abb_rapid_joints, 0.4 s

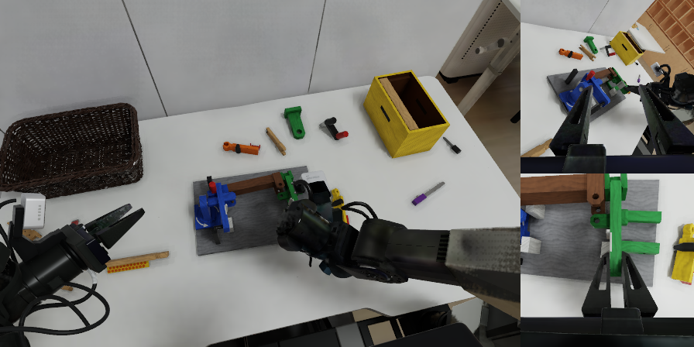R joints 55 103 -54 10 -29 46, 277 -90 80, 71 7 -70, 2 -100 -7, 12. L joints -1 77 -34 -23 -51 -25, 275 194 226, 58 -79 -18, -56 -55 62, 50. Camera 43 44 671, 49 -11 -86, -22 -98 0
T_ROB_R: MoveAbsJ [54.5,103.2,-54.5,9.7,-29.1,46.5], vmax, fine, tool0;
T_ROB_R: g_MoveTo 11.7;
T_ROB_L: MoveAbsJ [-0.5,77.2,-33.8,-23.0,-51.3,-25.0], vmax, fine, tool0;
T_ROB_L: g_MoveTo 49.6;

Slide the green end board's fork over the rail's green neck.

T_ROB_R: MoveAbsJ [52.8,103.4,-55.2,9.5,-27.3,43.5], vmax, fine, tool0;
T_ROB_R: g_MoveTo 0.0;
T_ROB_L: g_MoveTo 50.2;
